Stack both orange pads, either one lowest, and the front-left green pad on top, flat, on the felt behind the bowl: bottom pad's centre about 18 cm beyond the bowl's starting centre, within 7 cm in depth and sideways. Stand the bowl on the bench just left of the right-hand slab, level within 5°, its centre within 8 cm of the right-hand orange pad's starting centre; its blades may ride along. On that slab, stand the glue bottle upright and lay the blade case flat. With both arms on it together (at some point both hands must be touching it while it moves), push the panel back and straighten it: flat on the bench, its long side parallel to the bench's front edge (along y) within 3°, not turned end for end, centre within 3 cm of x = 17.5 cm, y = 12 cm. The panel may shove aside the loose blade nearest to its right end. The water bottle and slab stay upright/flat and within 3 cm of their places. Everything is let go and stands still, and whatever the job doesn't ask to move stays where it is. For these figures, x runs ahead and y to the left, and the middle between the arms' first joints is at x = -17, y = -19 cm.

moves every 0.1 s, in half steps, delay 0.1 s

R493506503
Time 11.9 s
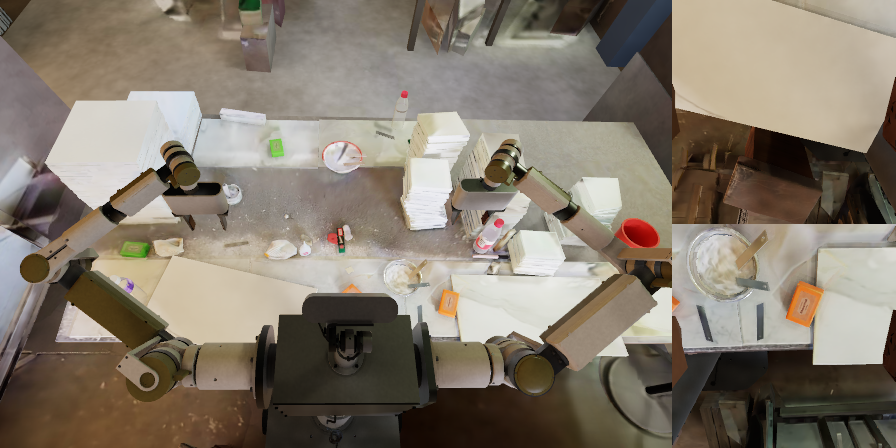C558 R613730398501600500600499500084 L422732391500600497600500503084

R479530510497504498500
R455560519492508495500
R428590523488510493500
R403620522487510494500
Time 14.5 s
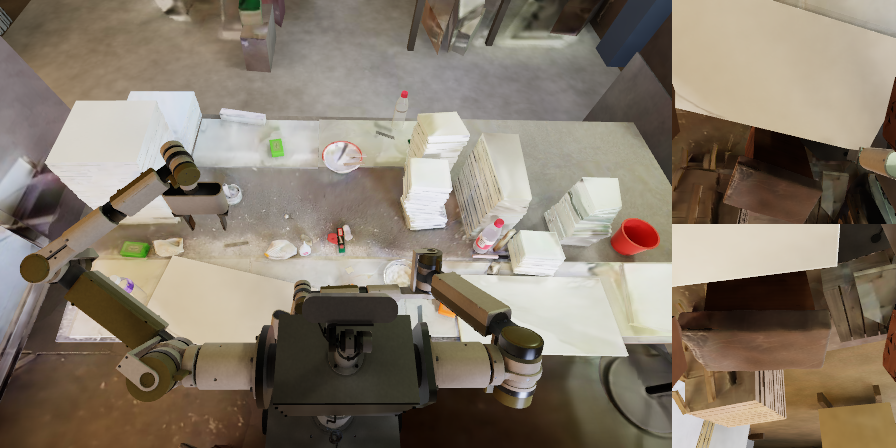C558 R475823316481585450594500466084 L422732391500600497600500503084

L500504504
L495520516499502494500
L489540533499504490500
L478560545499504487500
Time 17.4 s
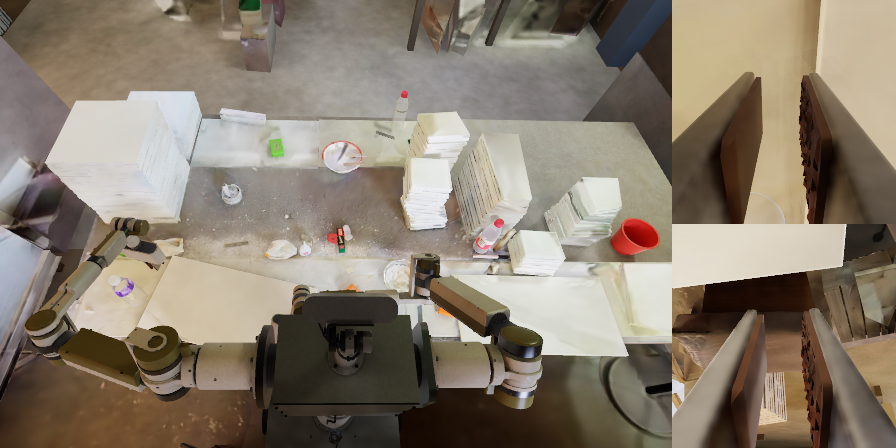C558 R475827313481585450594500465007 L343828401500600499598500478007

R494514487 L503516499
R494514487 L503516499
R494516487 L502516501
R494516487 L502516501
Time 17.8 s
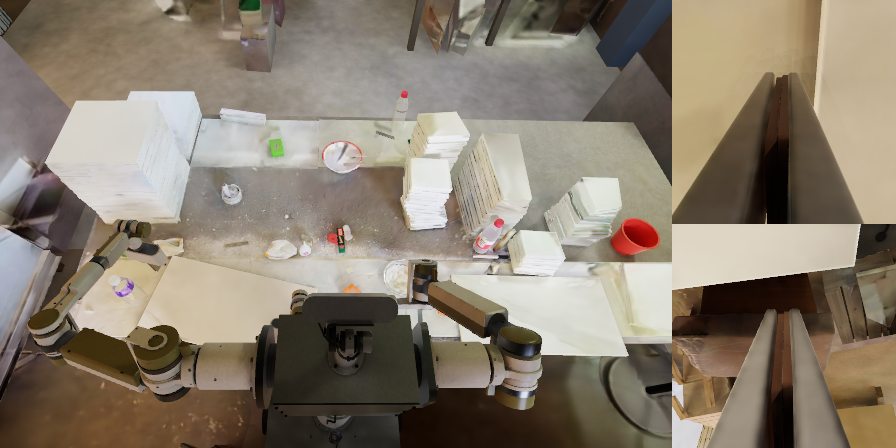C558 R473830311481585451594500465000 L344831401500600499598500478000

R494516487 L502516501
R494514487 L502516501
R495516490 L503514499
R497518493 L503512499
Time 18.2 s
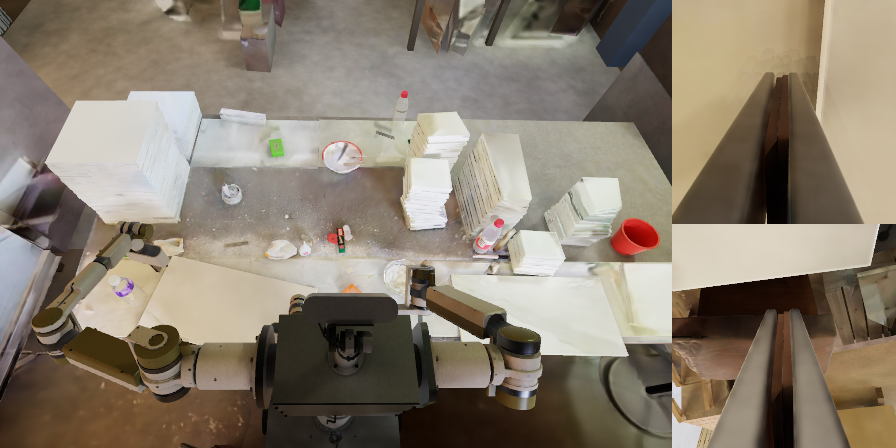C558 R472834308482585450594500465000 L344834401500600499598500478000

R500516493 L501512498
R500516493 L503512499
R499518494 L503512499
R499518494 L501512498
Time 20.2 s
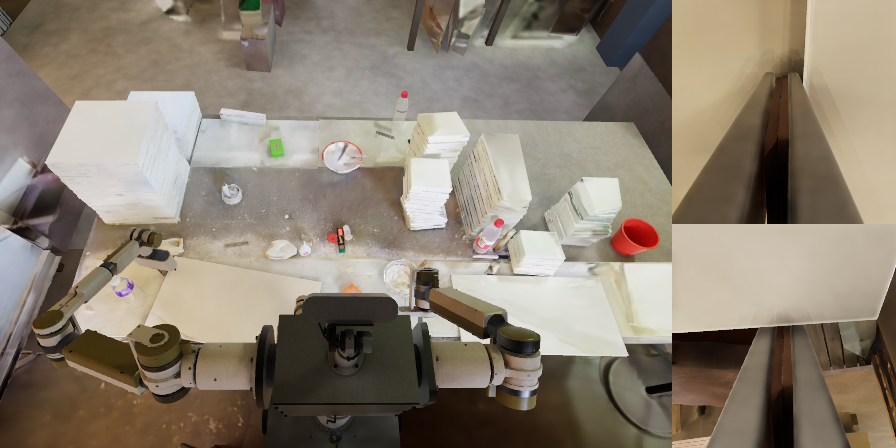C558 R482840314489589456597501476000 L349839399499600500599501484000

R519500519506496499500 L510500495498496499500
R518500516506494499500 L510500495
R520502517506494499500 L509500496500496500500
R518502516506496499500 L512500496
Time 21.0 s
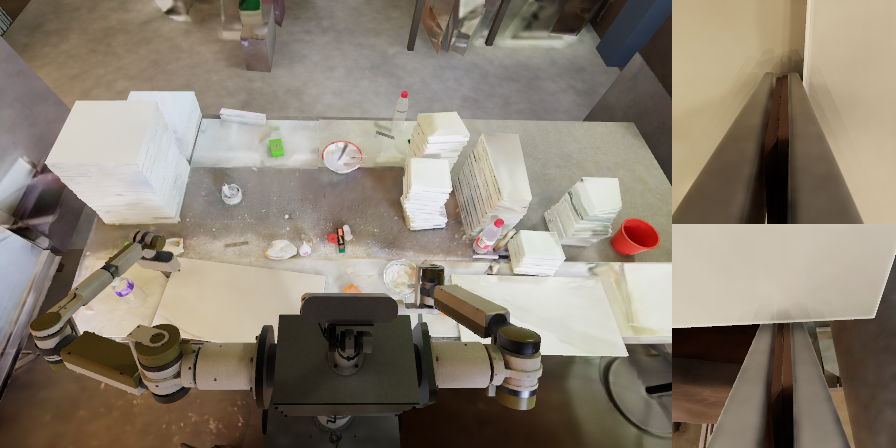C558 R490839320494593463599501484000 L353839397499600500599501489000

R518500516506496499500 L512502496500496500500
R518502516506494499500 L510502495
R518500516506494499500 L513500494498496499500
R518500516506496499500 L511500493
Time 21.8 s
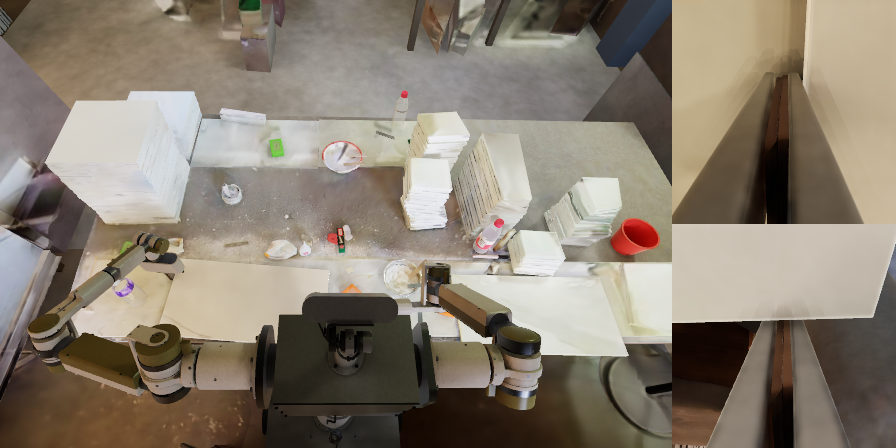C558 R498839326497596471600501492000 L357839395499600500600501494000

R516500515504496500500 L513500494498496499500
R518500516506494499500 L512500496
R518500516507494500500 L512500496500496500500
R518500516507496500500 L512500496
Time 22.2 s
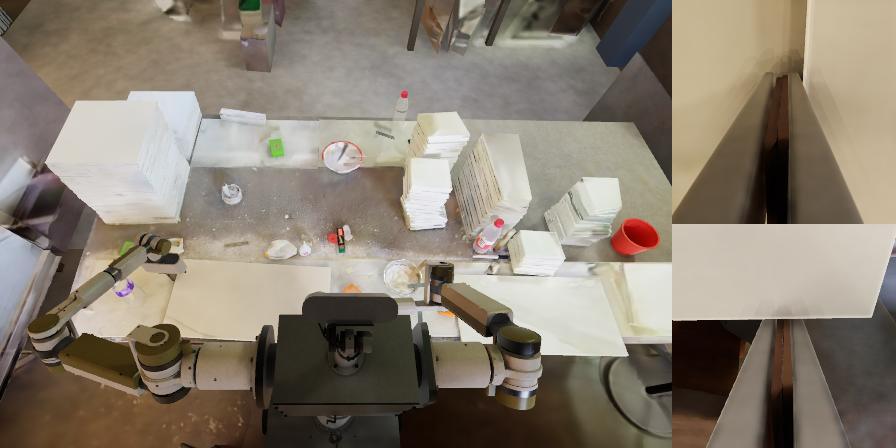C558 R501839329498597474600501496000 L359839394499600500600501497000

R518500516506496499500 L512500496500496500500
R516500515506494499500 L513500494
R513500513504494500500 L510502495
R511500509504496500500 L508502495500498500500
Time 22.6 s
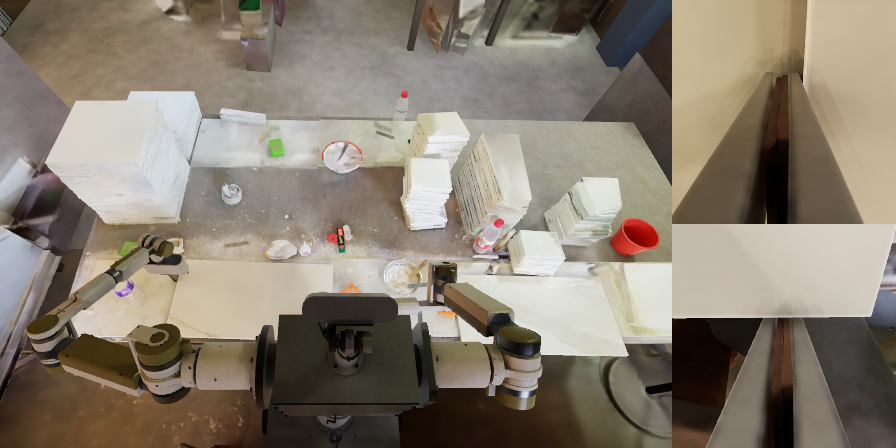C558 R505839332500598478600500500000 L361839393499600500600501499000

R509500508 L507500497
R505500508 L506500499
R502500504
hold
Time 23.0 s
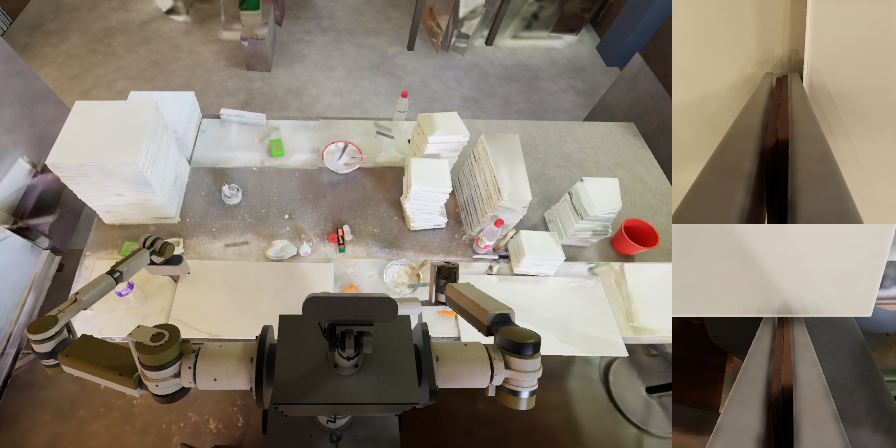C558 R506839333500598480600500501000 L362839393499600500600501500000

R501490498 L496482500
R500478496 L488464500
R499462502503496502540 L487432501505488503540
R498448506505494503540 L489406502510480506540
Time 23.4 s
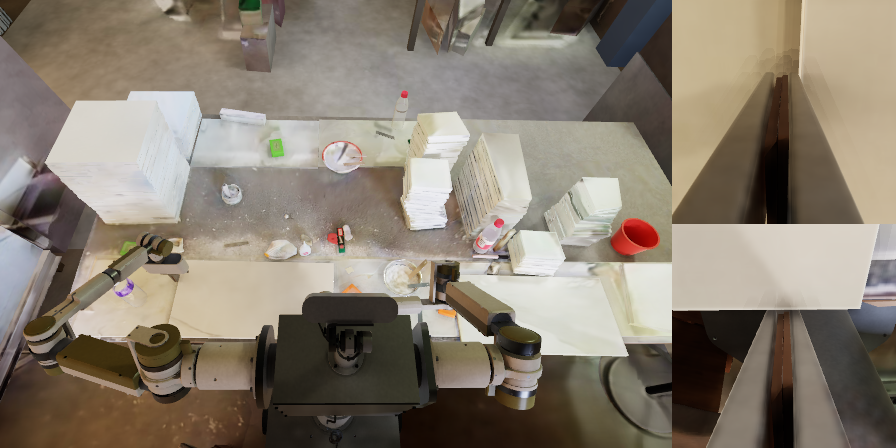C558 R507836333500598481600500501009 L362833392499600500600501502009

R495444518508492503540 L489398502512474510540
R492444531511488502540 L493400503513470513540
R493444538514486504530 L498400503515470514530
R492442542516484505509 L498398503516470512509
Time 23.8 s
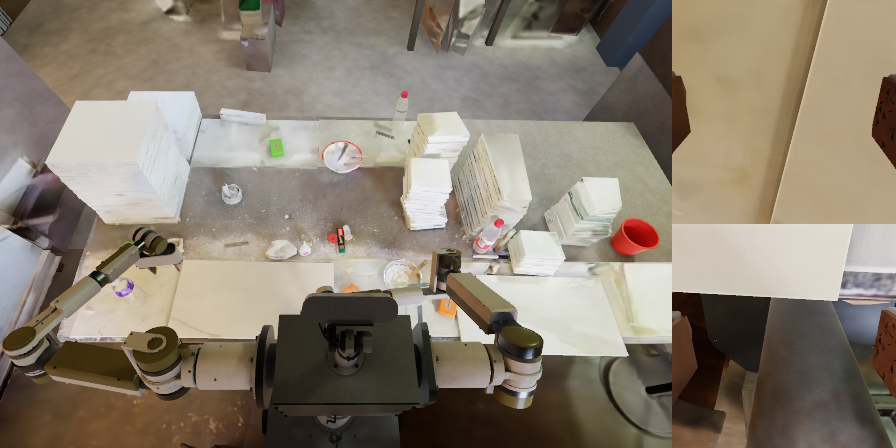C558 R506824338499599487600502508079 L361812393490599508597508523079

R494448539514484504500 L498408503516470512500
R494456536511486505500 L498420503515470514500
R497476519506494502500 L501456503509484508500
R500494507 L501490503
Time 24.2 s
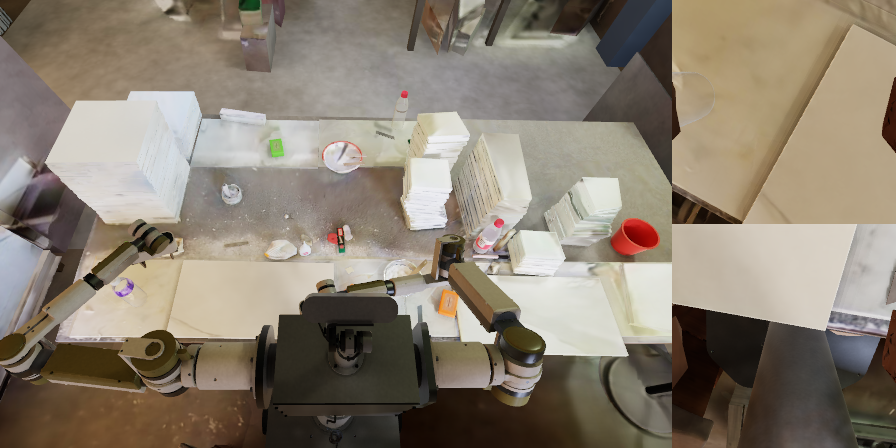C558 R505814345497600496598503519084 L360794393478597514589513544084

hold
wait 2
R497500508502498501500
R487506532502494504500
R474512564506488506500
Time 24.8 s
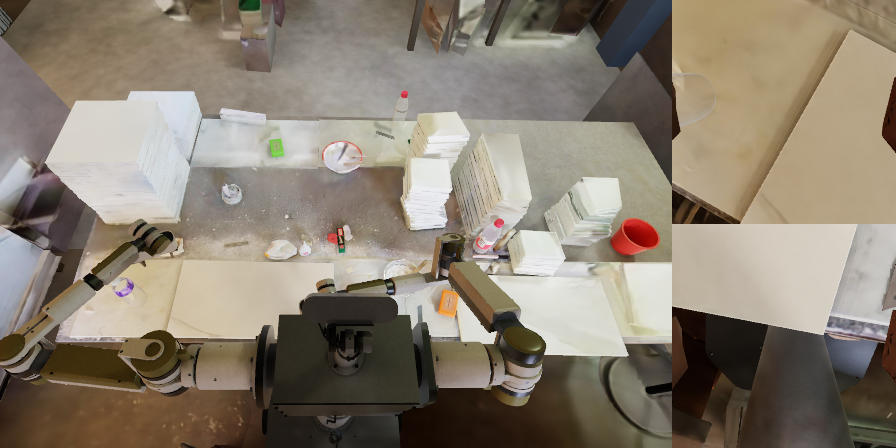C558 R504814347496600497598504521084 L360793393478596515588513545084

R466512595510484506500
R464510621514482509500
R463504645518480509500
R469496661521480508500
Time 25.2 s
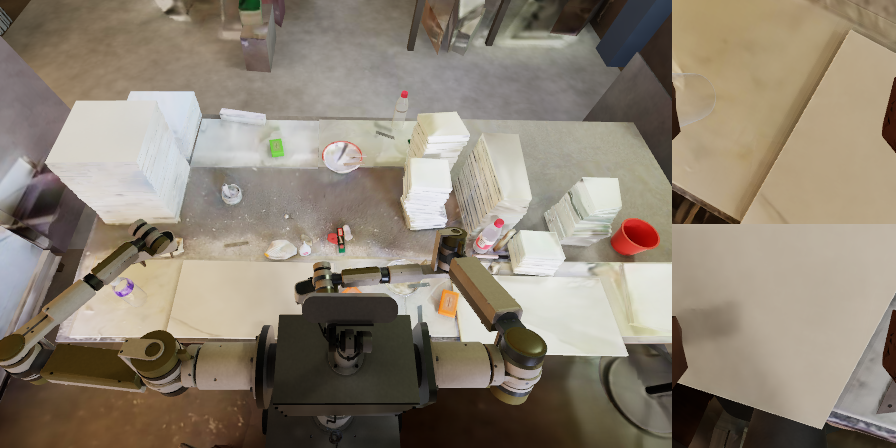C558 R496816369490599504593508535084 L360793393478596515588513545084

R475488667522478507500
R483480665525478506500
R491474653524482503500
R499472629521486501500
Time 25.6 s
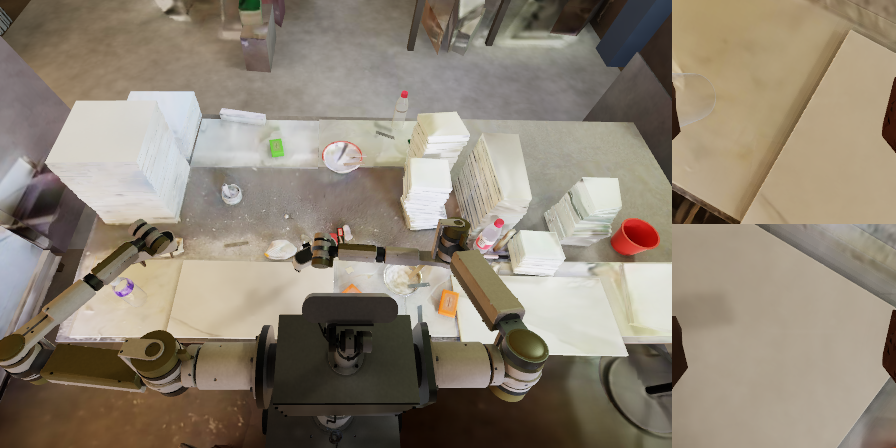C558 R491813404483597519585505552084 L360793393478596515588513545084

R500474597518488502500
R503484559512494500500
R502494523
hold
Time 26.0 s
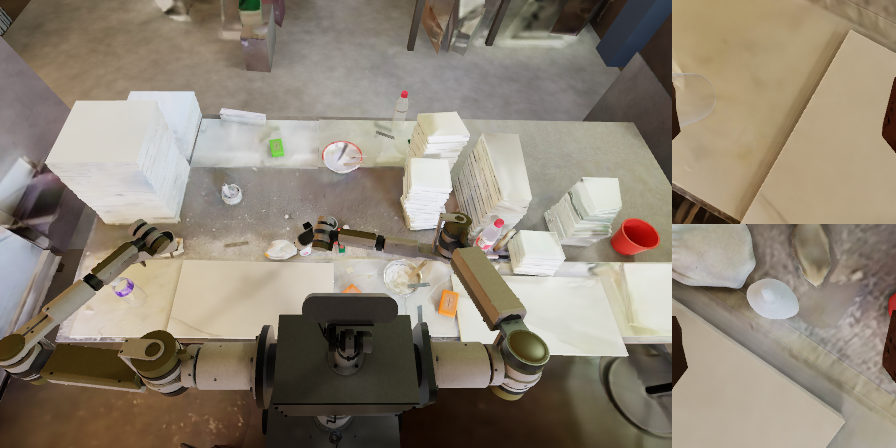C558 R491809422480594528581500558084 L360793393478596515588513545084

hold
hold
hold
R498510499500498500484
R496518500500500500484
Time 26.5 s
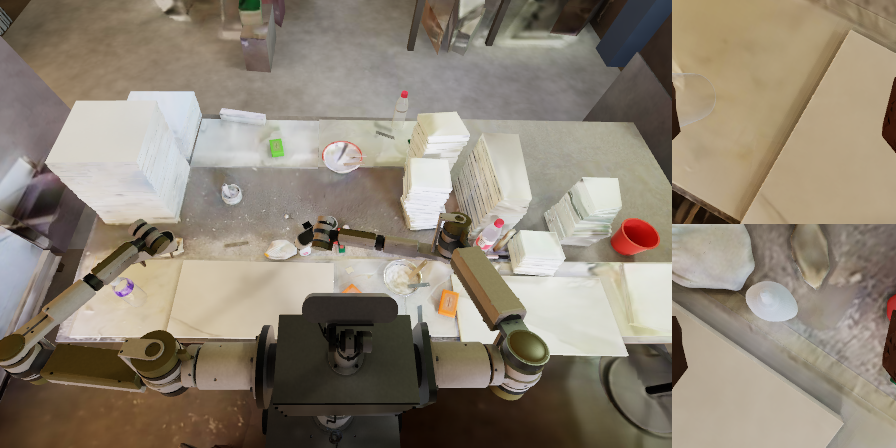C558 R490809422480594528581499558078 L360793393478596515588513545084

R494522498498500499494
R495522497
R495520497
R494520498
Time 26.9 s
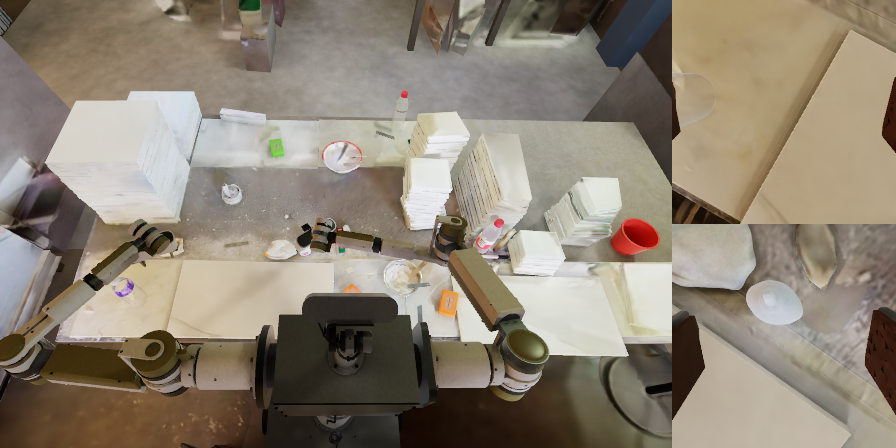C558 R489813422480594528581499559068 L360793393478596515588513545084

R494522498
R494522498
R496522500
R496522500
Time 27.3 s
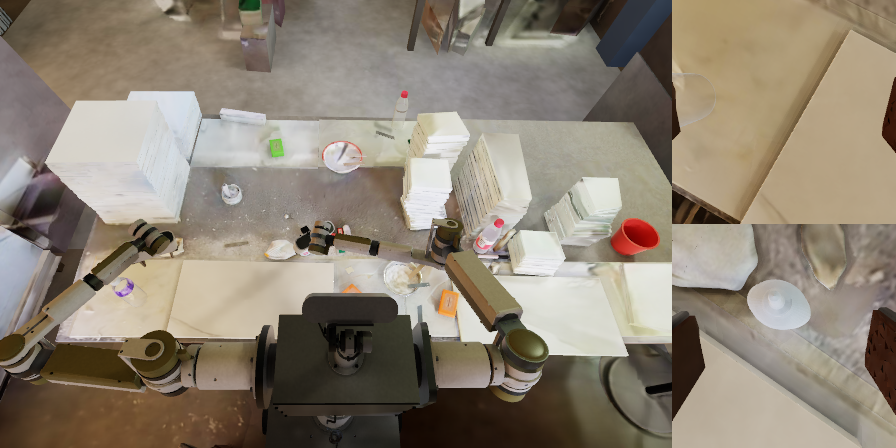C558 R488818422480594528581499559068 L360793393478596515588513545084

R496520502
R495520504
R494520506
R495520504
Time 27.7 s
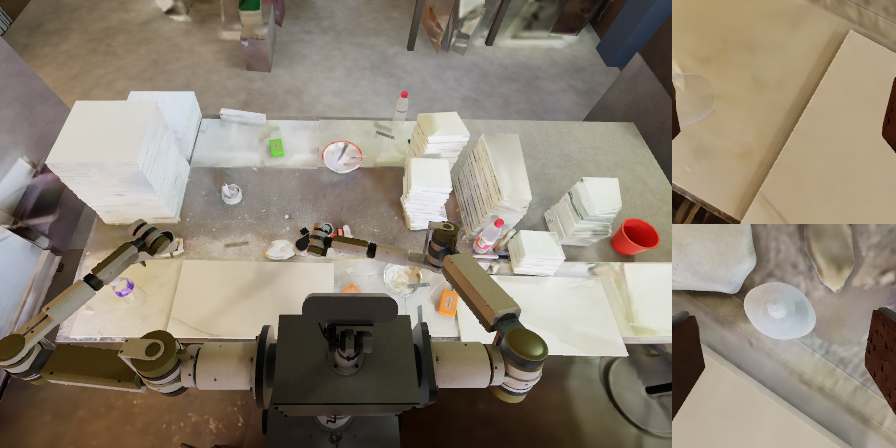C558 R487822423480594528581499559068 L360793393478596515588513545084

R495520504
R497522505
R497522505
R495520504
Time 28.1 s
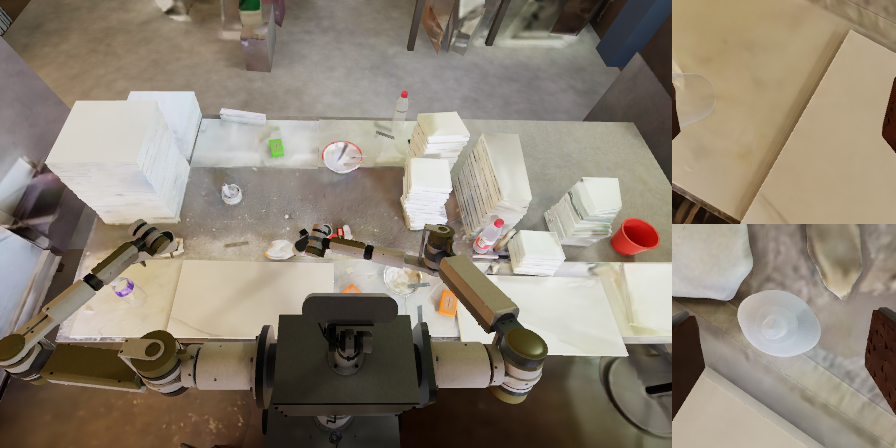C558 R486827425480594528581499559068 L360793393478596515588513545084

R495520504
R495520504
R495520504
R495518504
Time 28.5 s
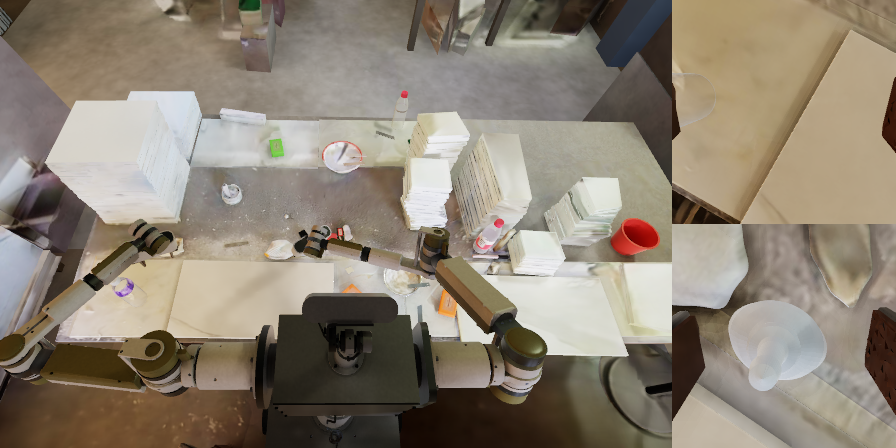C558 R485831426480594528581499559068 L360793393478596515588513545084

R498514503
R499512502
R497508501
R497504501
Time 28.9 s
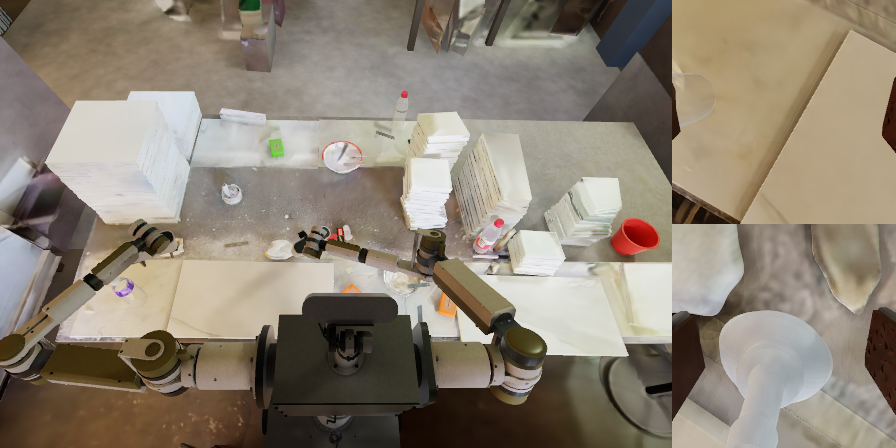C558 R485834427480594528581500559068 L360793393478596515588513545084

R500502500500500500460
R500500500500500500460
R500500500500500500460
R500500500500500500460
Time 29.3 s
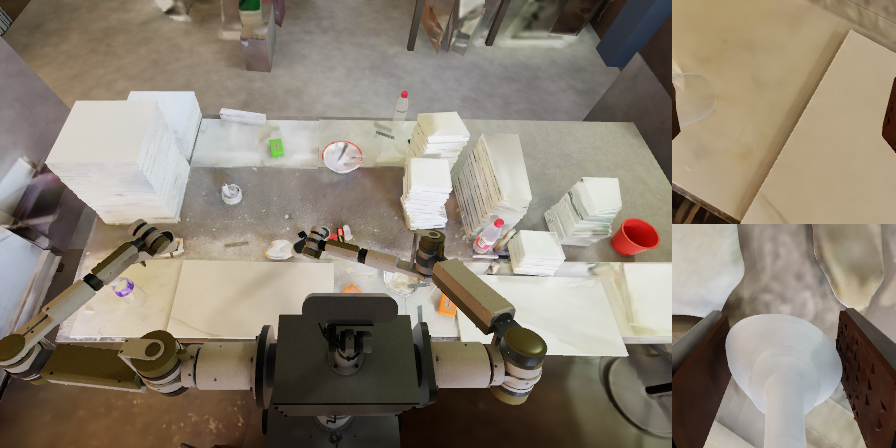C558 R485834427481594528581499559042 L360793393478596515588513545084

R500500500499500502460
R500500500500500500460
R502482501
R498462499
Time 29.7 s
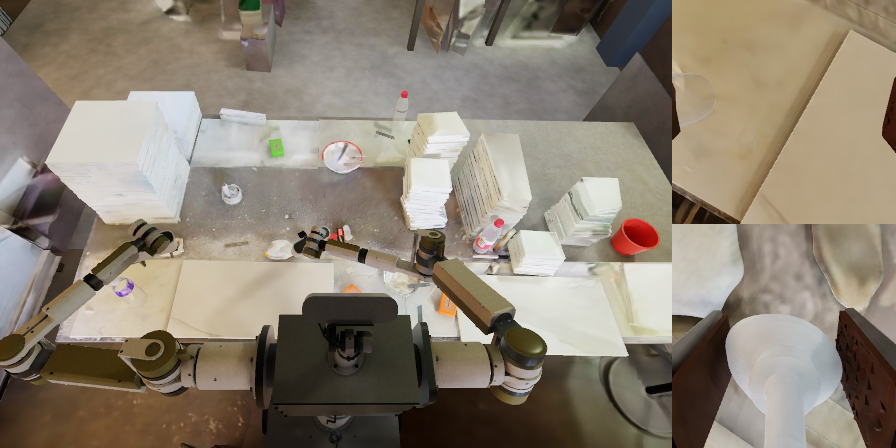C558 R485833427481594528581499559042 L360793393478596515588513545084

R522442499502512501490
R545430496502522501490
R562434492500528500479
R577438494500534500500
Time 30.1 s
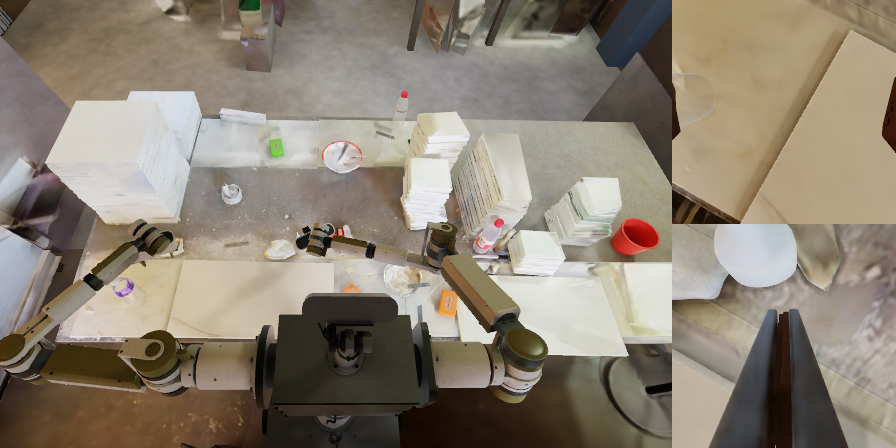C558 R491821425484594530588500548000 L360793393478596515588513545084

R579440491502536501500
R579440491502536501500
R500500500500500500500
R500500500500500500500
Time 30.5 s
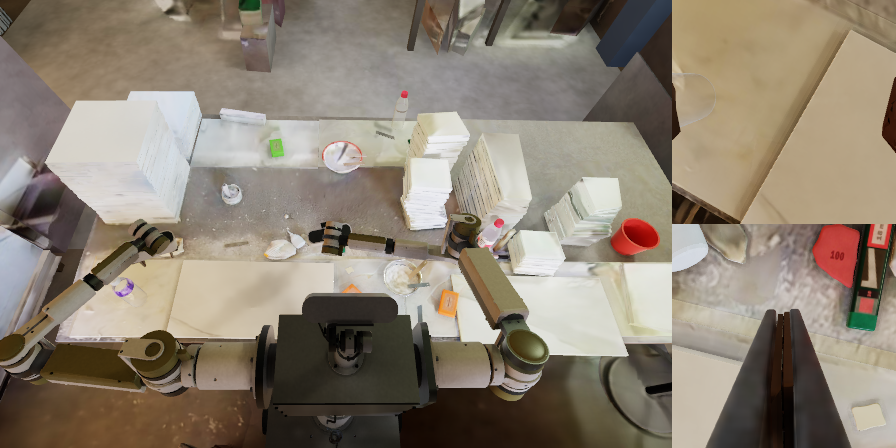C558 R505810423491594533596500528000 L360793393478596515588513545084

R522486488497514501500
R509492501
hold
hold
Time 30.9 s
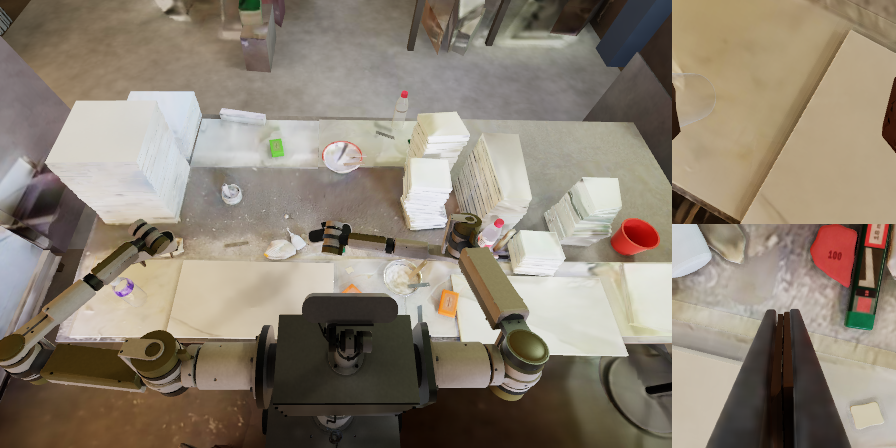C558 R506809423492594533597500525000 L360793393478596515588513545084

hold
L502502504
L509506520499500497500
L519512538
L531520555498498496500
L543526570497496493500
L559530582497496493500
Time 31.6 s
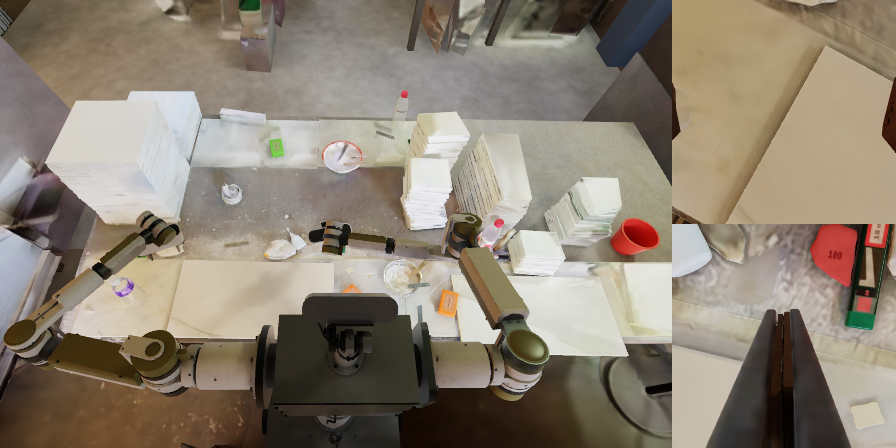C558 R506810422492594533597500525000 L365797402480597514588512546084

L575536590497496493500
L593540597498498492500
L609542597496496491500
L624542592495496492500
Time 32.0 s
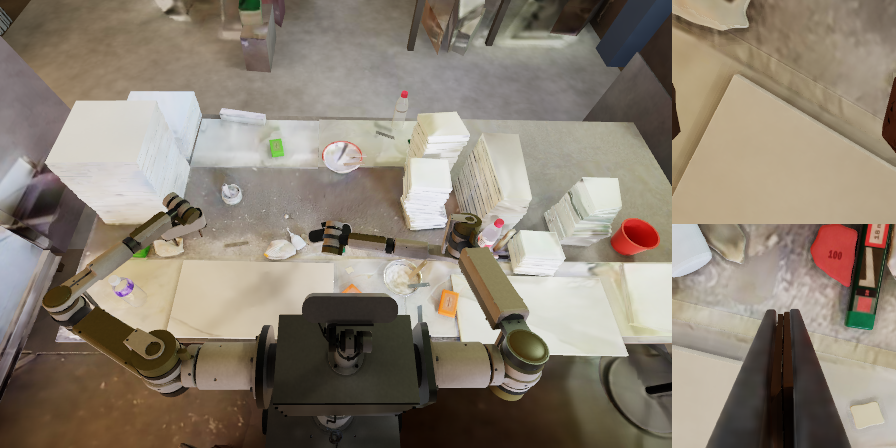C558 R506810422492594533597500525000 L381804422485598511587508550084

L641542587495496492500
L653542576496496491500
L662540565496496491500
L667536551494494491500
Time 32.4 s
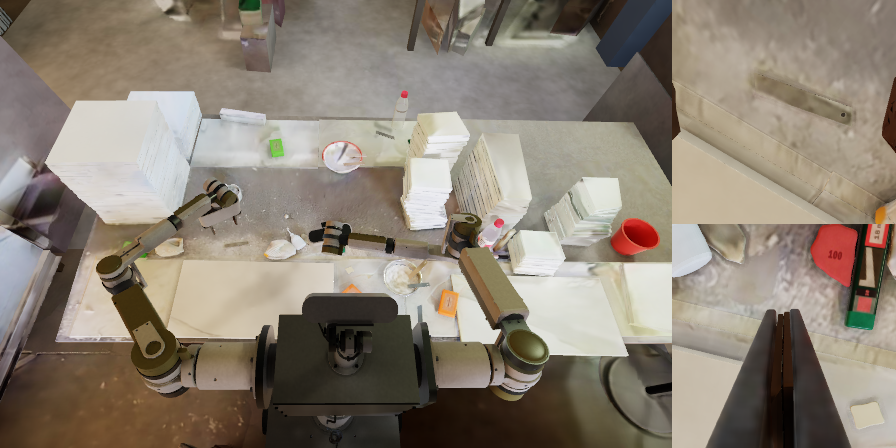C558 R506810422492594533597500525000 L410813440491599507584504553084

L667532539494496491500
L661528526495496492500
L652524514496496495500
L640520503496498495500
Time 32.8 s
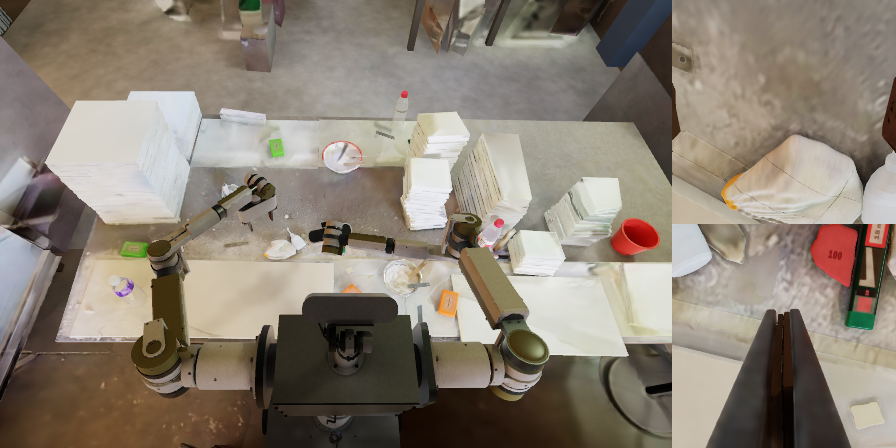C558 R506810422492594533597500525000 L444820447496600503582501557084

L623516497496498495500
L597510493496498495500
L571506493
L541504495
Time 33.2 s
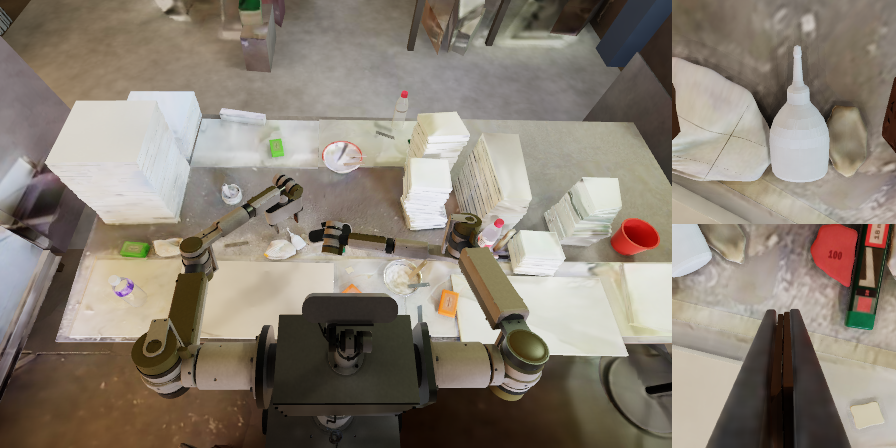C558 R506810422492594533597500525000 L467823447500600500581500559084

L517502499
L504500500
hold
hold
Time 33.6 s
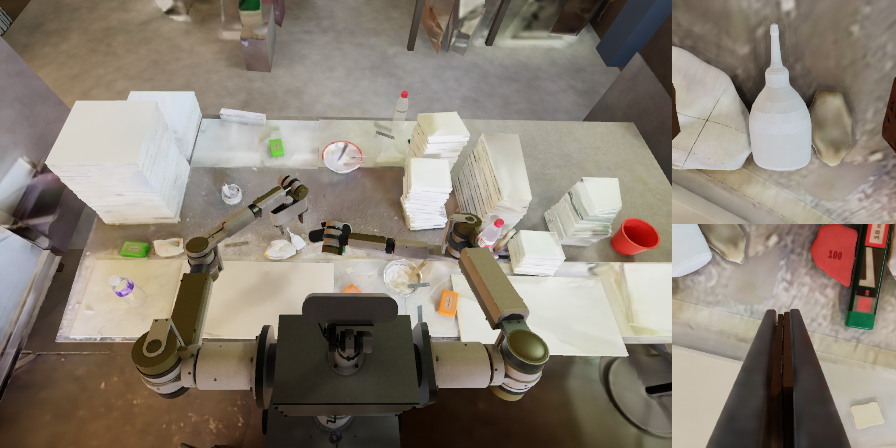C558 R506810422492594533597500525000 L471823446500600500581500559084

hold
R508496495500494500540 L498510499500498500460
R516494489500486500540 L498518499500496500460
R522494488502486501540 L498520499498496499471
R524494489502488501540 L498522499498498499485
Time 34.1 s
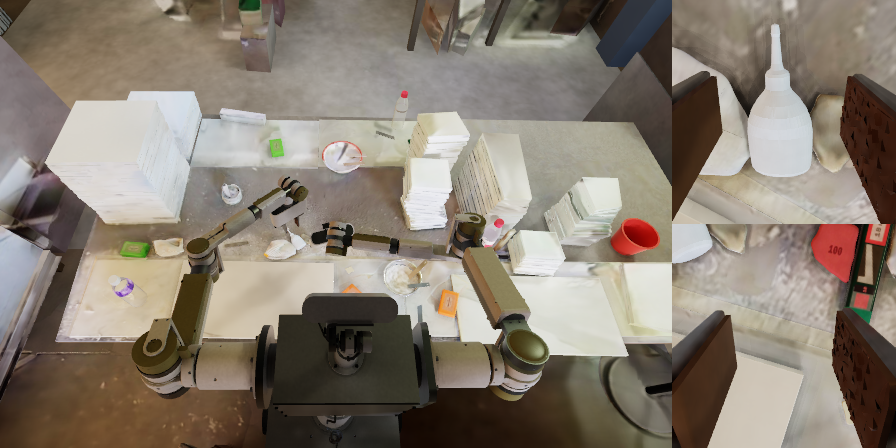C558 R508809421489594532595500531047 L470826446500600500580500561044

R524494489500486500529 L498522499500498500494
R522494488500486500509 L500522500
R522494488500486500500 L498522499500496500500
R522494488500486500500 L498520499
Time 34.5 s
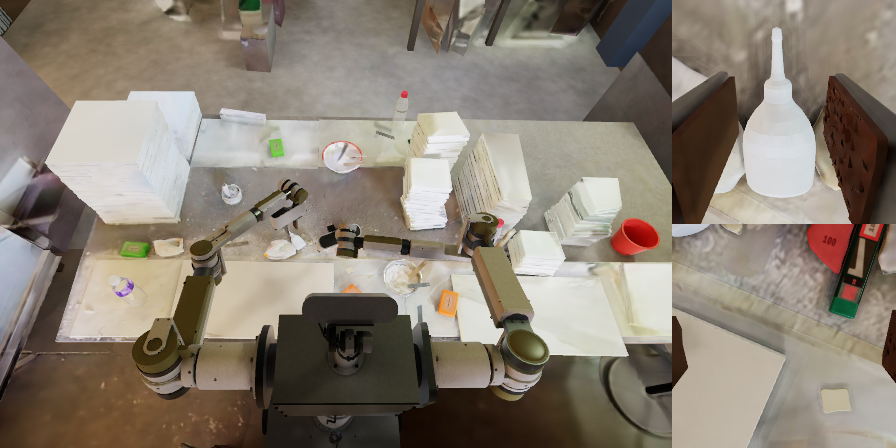C558 R512808418486594531591500542083 L470830446500600500578500562034

R524494489501488498500 L497520501
R524494489501488498500 L498522499500498500500
R522494488500486500500 L501522498
R522494488500486500500 L501522498
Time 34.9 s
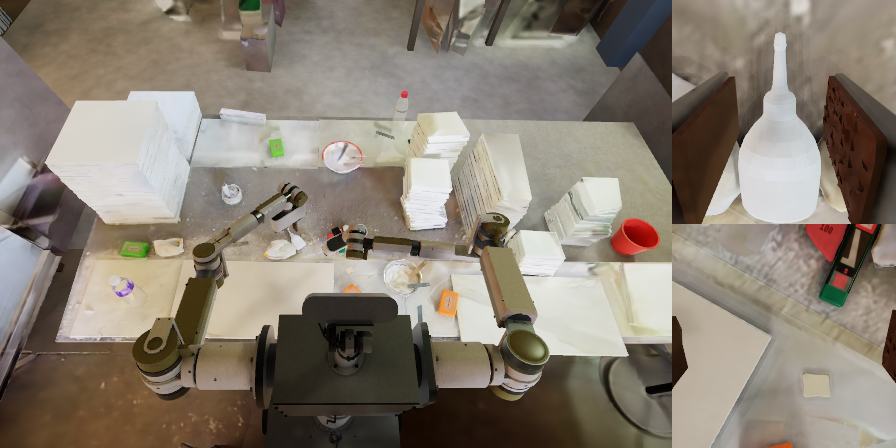C558 R517806415483594530586499551083 L469835447500600500577500564034

R522494488500486500500 L500520500
R522494488500486500500 L500518500
R524494489500488500500 L501514498
R522492488500488500500 L501512498
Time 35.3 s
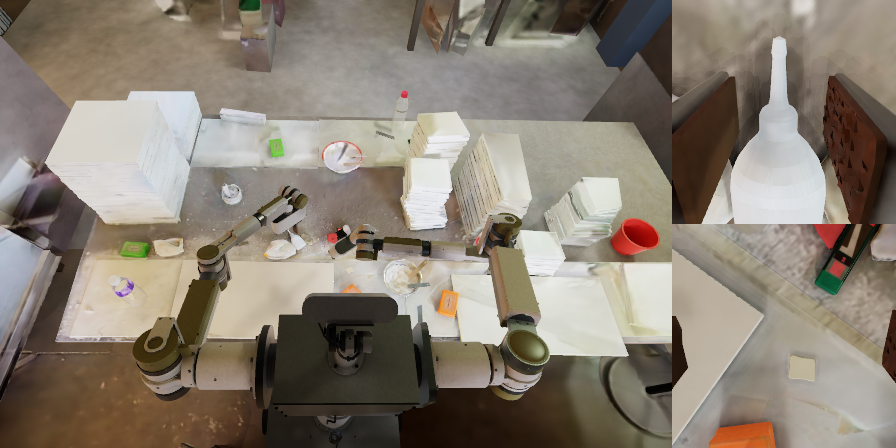C558 R521805412480594528580499560083 L469839447500600500577500564034

R522492488500486500500 L502508501
R522494488500486500500 L502504501
R513496494500494500500 L501502498500500500466
R504500500 L501500498500500500466
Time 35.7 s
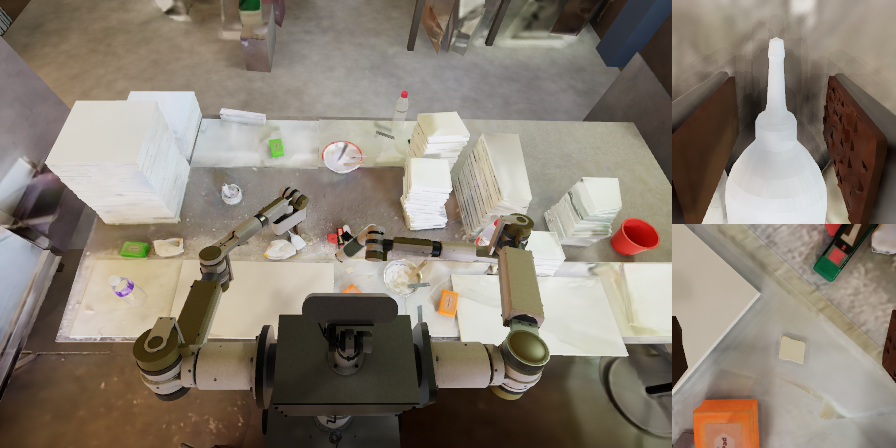C558 R526804409477594526573499568083 L469841447500600500577500564029

L500500500500500500478
L500500500500500500478
L500500500500500500478
L500488500
L500476500
L499476502
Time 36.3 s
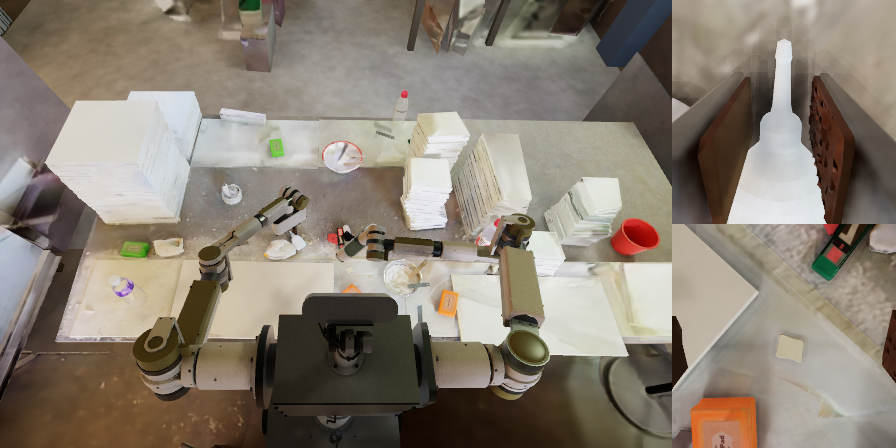C558 R526804409477594526573499568083 L470839446500600500577500563023

L499478502
L499482502
L500484500
L499484497
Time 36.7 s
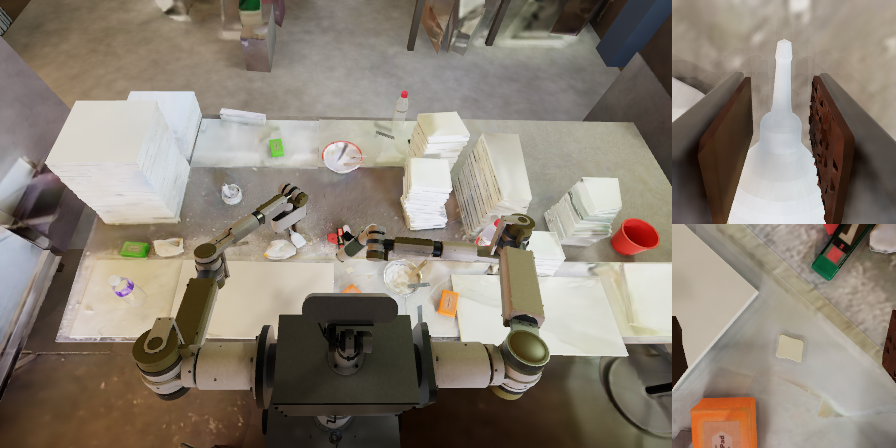C558 R526804409477594526573499568083 L470835446500600500577500563023

L499484497
L499486497
L501488498
L500488500
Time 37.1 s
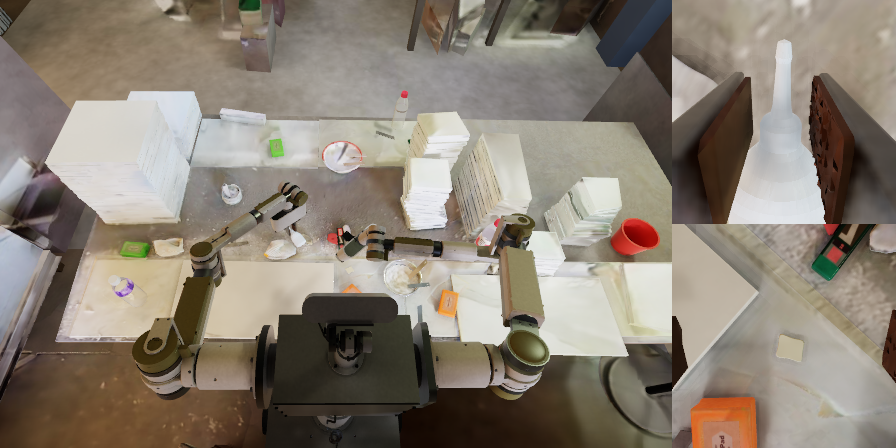C558 R526804409477594526573499568083 L470832446500600500577500563023

L499490497
L498490499
L498492499
L500492500
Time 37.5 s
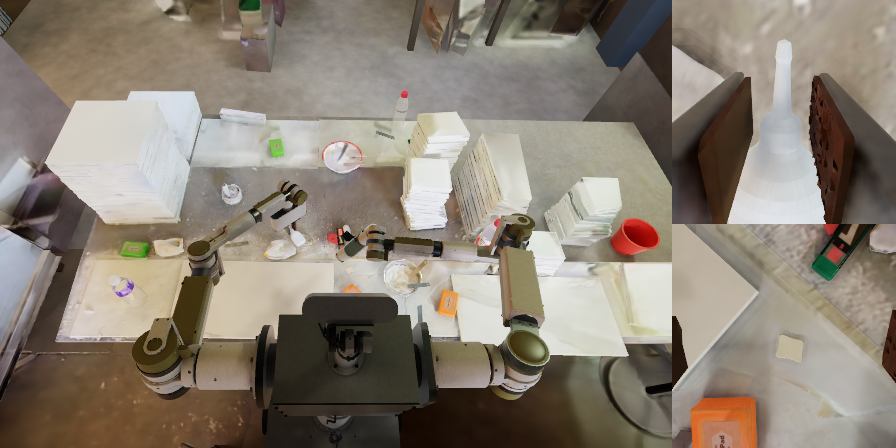C558 R526804409477594526573499568083 L470830445500600500577500563023

L500494500
L501494498
L498494499
L498494499
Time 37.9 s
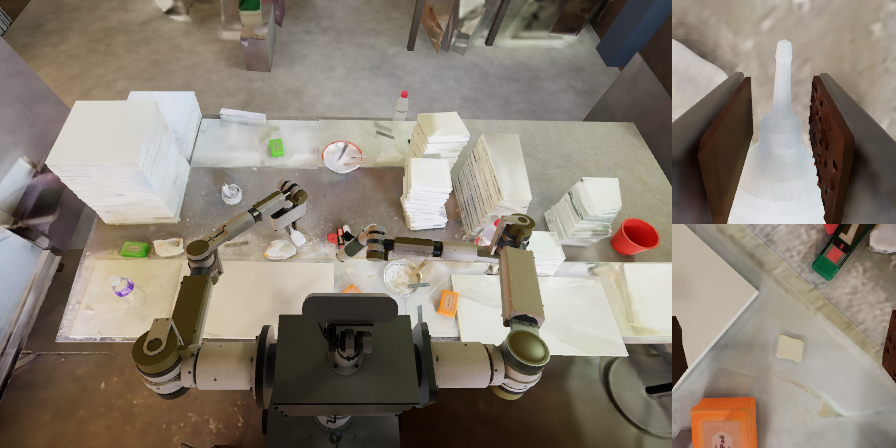C558 R526804409477594526573499568083 L470828445500600500577500563022

L500496500
L500496500
L500496500
L500494500
